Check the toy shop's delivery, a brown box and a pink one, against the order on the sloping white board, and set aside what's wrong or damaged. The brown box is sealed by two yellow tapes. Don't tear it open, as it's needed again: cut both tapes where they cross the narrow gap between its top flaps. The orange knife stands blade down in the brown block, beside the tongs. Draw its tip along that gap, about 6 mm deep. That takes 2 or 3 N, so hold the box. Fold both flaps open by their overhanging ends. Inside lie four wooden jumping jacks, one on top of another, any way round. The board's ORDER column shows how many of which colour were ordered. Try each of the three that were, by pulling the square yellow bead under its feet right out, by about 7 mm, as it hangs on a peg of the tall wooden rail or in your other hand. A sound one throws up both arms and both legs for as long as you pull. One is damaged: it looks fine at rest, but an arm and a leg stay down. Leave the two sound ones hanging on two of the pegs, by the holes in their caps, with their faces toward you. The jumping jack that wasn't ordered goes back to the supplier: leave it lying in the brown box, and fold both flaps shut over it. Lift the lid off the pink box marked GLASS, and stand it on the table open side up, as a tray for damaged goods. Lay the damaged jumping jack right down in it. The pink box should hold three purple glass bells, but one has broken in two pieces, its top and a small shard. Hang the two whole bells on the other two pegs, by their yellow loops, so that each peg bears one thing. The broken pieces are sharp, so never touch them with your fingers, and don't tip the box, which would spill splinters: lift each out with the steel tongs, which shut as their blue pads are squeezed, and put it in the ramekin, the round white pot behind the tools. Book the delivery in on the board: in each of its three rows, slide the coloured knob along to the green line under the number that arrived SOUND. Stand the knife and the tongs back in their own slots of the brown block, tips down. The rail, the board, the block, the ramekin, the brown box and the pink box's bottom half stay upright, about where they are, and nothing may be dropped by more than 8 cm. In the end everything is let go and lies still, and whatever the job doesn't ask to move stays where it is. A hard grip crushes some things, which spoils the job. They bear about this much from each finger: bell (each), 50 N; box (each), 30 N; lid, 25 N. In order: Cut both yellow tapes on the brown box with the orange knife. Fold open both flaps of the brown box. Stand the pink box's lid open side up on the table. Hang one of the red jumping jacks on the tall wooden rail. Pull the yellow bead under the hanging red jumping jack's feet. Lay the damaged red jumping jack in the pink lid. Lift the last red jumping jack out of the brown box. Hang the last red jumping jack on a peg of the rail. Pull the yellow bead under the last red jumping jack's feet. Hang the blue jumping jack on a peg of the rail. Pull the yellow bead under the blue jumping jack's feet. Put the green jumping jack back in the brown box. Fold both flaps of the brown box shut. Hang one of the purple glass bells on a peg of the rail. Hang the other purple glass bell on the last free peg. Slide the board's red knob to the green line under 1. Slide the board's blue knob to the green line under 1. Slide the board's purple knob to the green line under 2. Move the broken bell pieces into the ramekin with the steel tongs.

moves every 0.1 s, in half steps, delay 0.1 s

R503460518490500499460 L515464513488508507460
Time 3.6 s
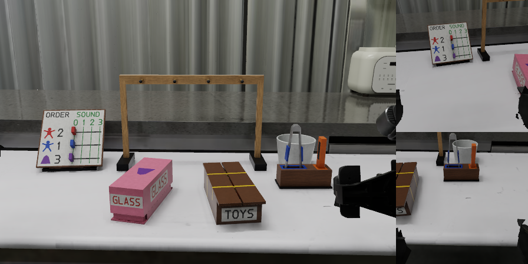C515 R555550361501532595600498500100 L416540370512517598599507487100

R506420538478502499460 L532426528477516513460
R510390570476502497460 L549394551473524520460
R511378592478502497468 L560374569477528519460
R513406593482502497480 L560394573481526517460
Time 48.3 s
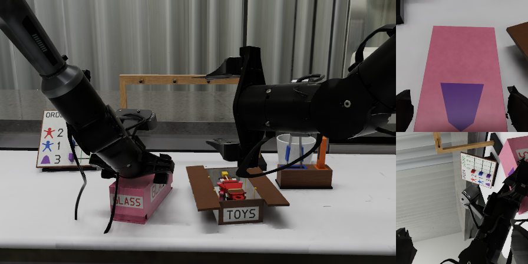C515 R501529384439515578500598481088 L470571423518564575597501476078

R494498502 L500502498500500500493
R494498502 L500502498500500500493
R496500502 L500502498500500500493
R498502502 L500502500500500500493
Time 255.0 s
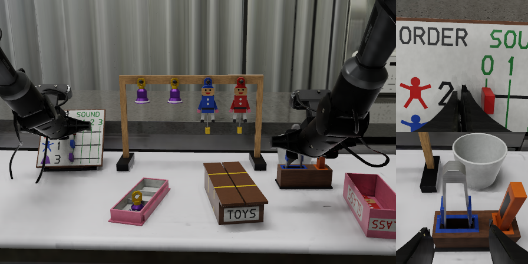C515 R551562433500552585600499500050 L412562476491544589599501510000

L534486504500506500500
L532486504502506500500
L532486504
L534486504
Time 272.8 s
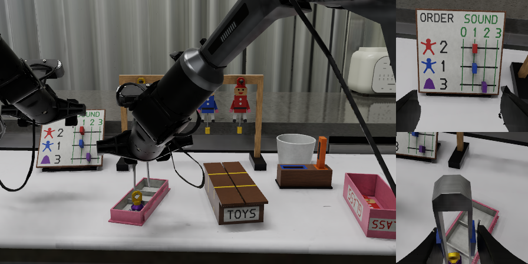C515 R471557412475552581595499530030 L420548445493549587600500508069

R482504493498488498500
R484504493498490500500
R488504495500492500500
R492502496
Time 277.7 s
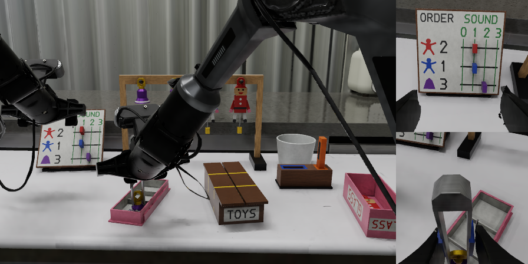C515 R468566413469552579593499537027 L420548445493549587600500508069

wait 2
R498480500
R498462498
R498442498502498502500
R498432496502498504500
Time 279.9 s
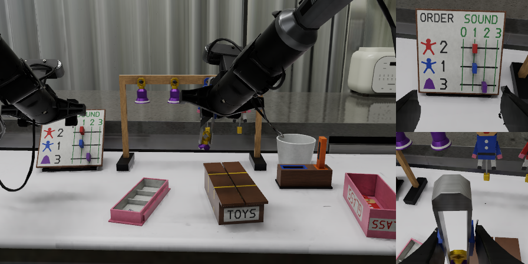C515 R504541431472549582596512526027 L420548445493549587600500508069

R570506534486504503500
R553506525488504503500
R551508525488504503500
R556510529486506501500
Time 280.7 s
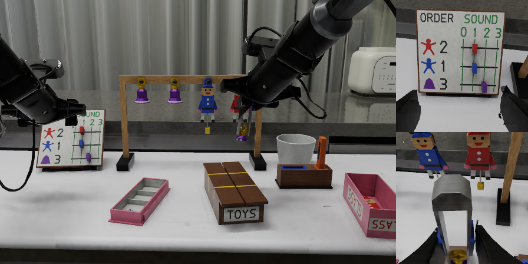C515 R523539440477555580597512520027 L420548445493549587600500508069

R574516542482512497500
R558514531488510499500
R552512535488510499500
R553510545490510497500
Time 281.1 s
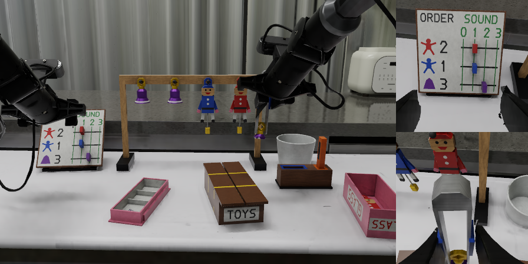C515 R533539445482561577598509516027 L420548445493549587600500508069

R563506557488512497500
R548508539490510499500
R546506542492510498500
R545502552494512496500
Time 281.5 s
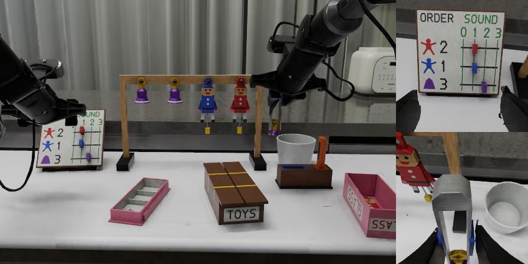C515 R542539453488565575599506511027 L420548445493549587600500508069

R554498565496514494500
R540500544496512496500
R542498544500512498500
R545496552504512500500
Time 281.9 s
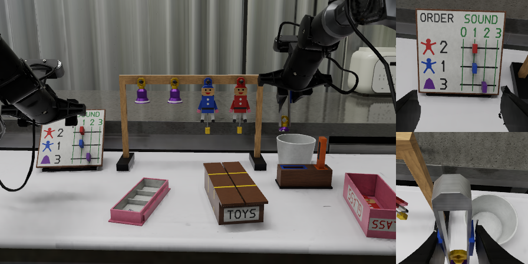C515 R549539462495567574600501506027 L420548445493549587600500508069

R554490567508514500500
R543492546506512500500
R543498546506512502500
R543502552508510504500
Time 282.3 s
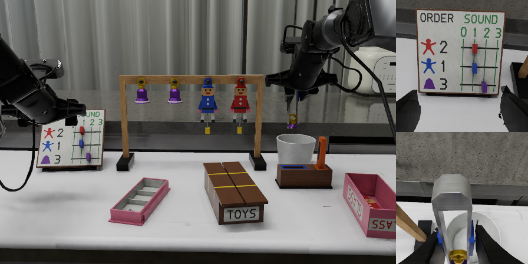C515 R556540471501565576600498501027 L420548445493549587600500508069

R552504565512512505500
R540500544510510505500
R523492521506506506500
R506482506504504506500
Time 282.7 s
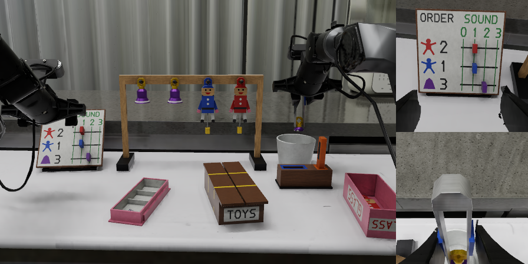C515 R563545479504563578600498496027 L420548445493549587600500508069

R500474502506502504500
R504500504506502504500
R508530506506502506500
R510554505506502504500
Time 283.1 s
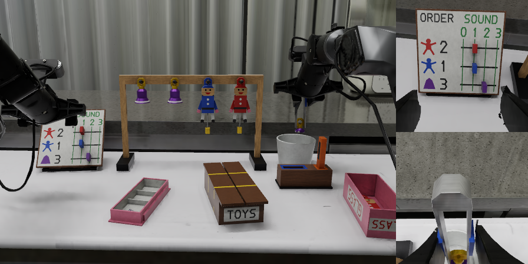C515 R563546480504562578600498496027 L420548445493549587600500508069

R512562505504502504500
R508548506
R504536506
R504526504506500504500
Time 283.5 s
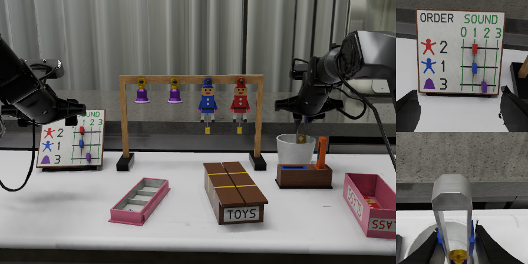C515 R564557480504563577600498496027 L420548445493549587600500508069

R502522504506500502500
R504520504506502502500
R504512504506502504500
R504508504504502504500
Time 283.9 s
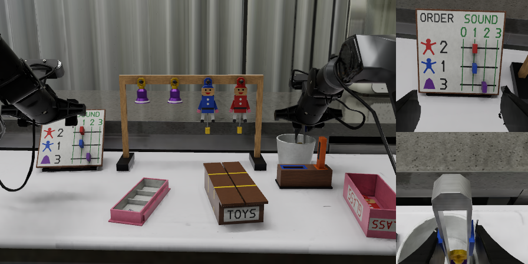C515 R564561480504562578600498497027 L420548445493549587600500508069

R504506502
R504506502504502504500
R504508502506502504500
R504508502504504504500
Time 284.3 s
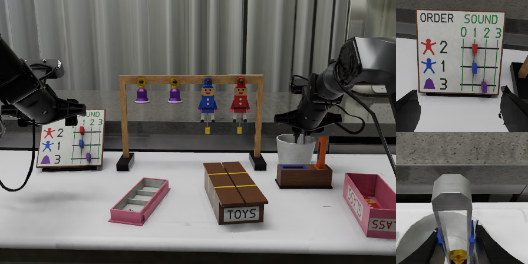C515 R564564480503562578600498497027 L420548445493549587600500508069

R504504502504504502500
R504498502
R502498502
hold
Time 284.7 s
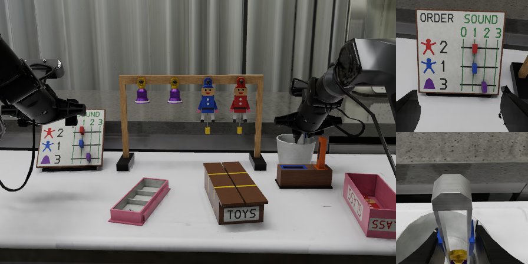C515 R564565480504562579600499496027 L420548445493549587600500508069

R500498500502502504504
hold
hold
R500496502
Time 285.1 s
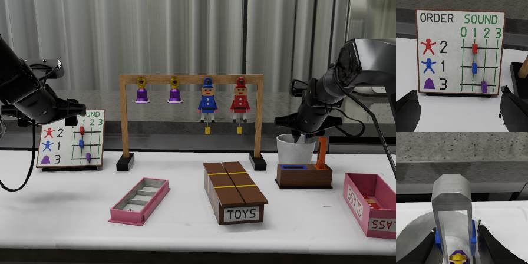C515 R564566480504562579600499496031 L420548445493549587600500508069

R500494502
R500494500
R502496500
R502496500
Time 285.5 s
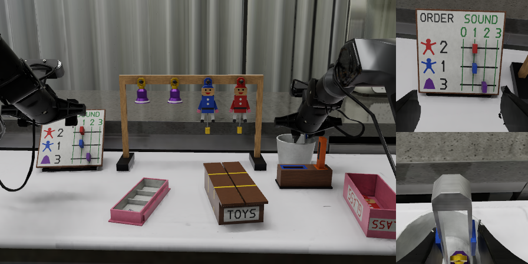C515 R564565480504561579600500495031 L420548445493549587600500508069

R502496500
hold
hold
hold
R496450498504498498500
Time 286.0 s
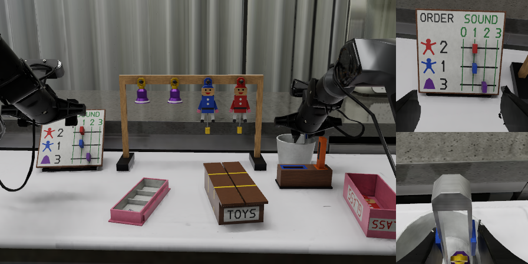C515 R564565480504561579600500495031 L420548445493549587600500508069

R490400497508498498500
R473372477510494499500
R458360464512492499500
R445404447506490500500
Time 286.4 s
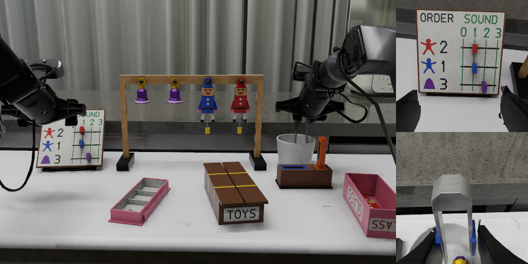C515 R564548478504556583600499496031 L420548445493549587600500508069

R434458434496488502500
R430496428488488503500
R449508453490492503500
R451508455496494506500
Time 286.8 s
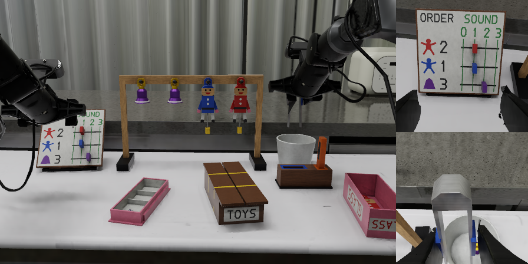C515 R556541469499558581600500501031 L420548445493549587600500508069

R447512447499494510500
R440518435499494512500
R451516455498494508500
R448514457500494508500
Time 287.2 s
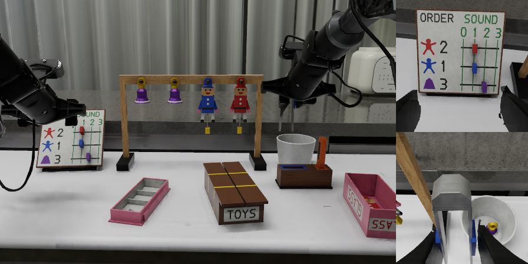C515 R549542459494559581600505503031 L420548445493549587600500508069

R443518451501494510500
R437522439503494510500
R448520457500496508500
R444520461500496506500
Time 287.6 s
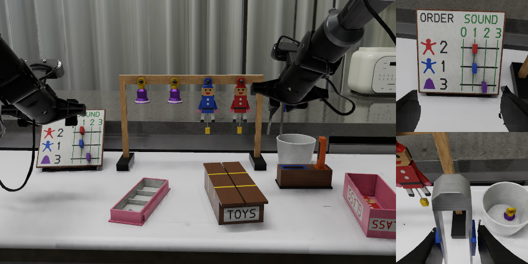C515 R541542451490556582599510506031 L420548445493549587600500508069

R438522459502496506500
R429524450502496508500
R442524463500496506500
R440524465500496504500
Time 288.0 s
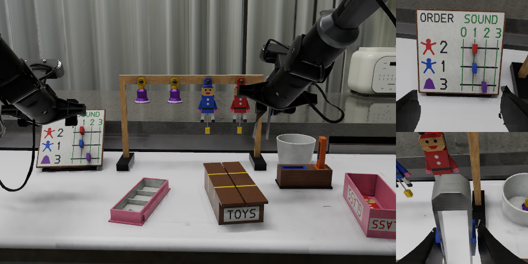C515 R532542443486553584599513509031 L420548445493549587600500508069

R432526464500494502500
R423528456500494500500
R438528467
R438530467498494498500
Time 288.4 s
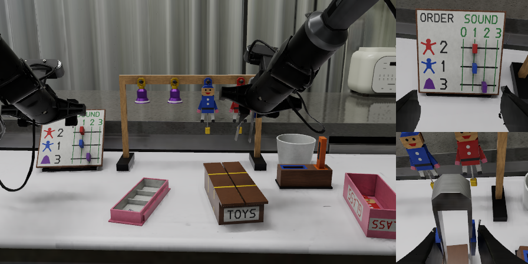C515 R522542437482550585598516511031 L420548445493549587600500508069

R432530464500494496500
R421532454500492496500
R434532464498492496500
R436534463498492494500
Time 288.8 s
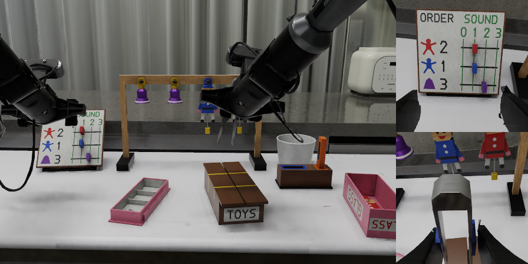C515 R513542431481547586598516513031 L420548445493549587600500508069

R428534460498492492500
R417536454498492492500
R432536464496492492500
R432538462496492492500
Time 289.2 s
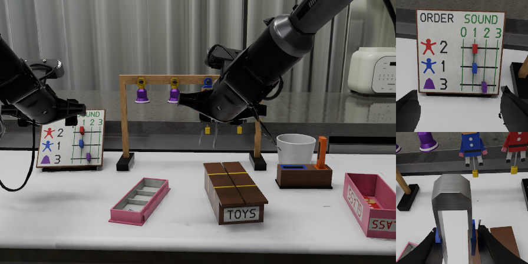C515 R501541424480544588598516514031 L420548445493549587600500508069

R426540458495490490500
R415542451497490488500
R428544462495490486500
R426544462495490486500
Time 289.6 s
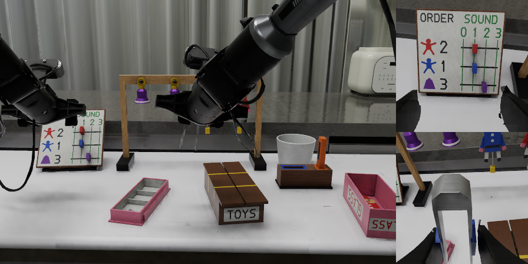C515 R493541418481543588598514515031 L420548445493549587600500508069

R420542460495488486500
R407538455497488486500
R420536464497488488500
R420544464497484488500
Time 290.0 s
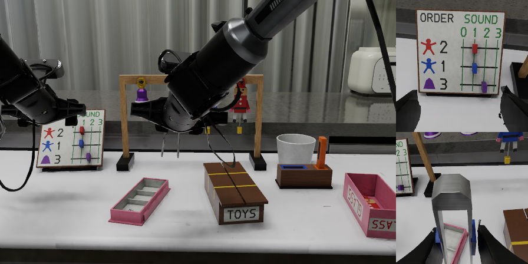C515 R485542413482543588598512515031 L420548445493549587600500508069

R416552463495480486500
R410556459495478486500
R420550464495478486500
R436560473495482484500
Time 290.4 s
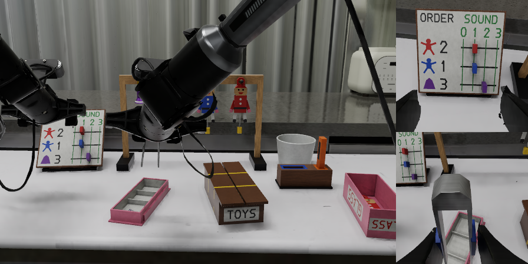C515 R476545407480545587598510518031 L420548445493549587600500508069

R449566481495484484500
R457568486495484484500
R459564486495484486500
R461556486495484488500
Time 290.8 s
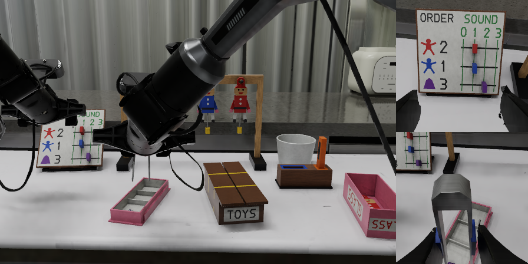C515 R472552405480548586598505520031 L420548445493549587600500508069

R461550488495484488500
R461546488495484490500
R463546488495484490500
R463548486495484490500
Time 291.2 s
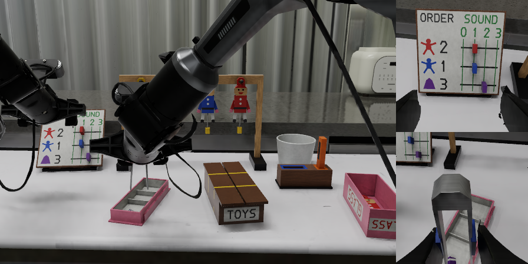C515 R471555405481549585598503520031 L420548445493549587600500508069

R463548486495484488500
R465542488495484490500
R467536488498484492500
R469534490498486492500
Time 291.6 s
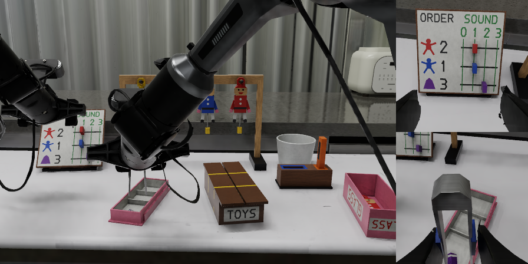C515 R470557405481550585598502521031 L420548445493549587600500508069

R469534490498486494500
R469532490498486494500
R471530490498486494500
R473524489498486494500
